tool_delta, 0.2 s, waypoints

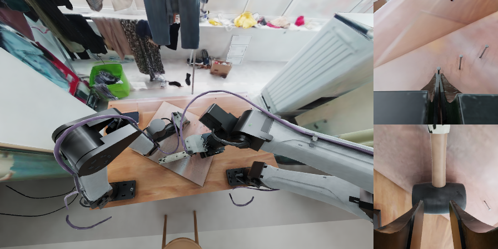R 116 467 89, -35 93 -11, -29 0 96, 32. L 35 534 237, 82 13 55, 55 4 -83, 1. Camera 565, 5 92 39, 100 -5 0

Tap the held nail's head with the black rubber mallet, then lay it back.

R504503494499500499501 L500500500500500500499
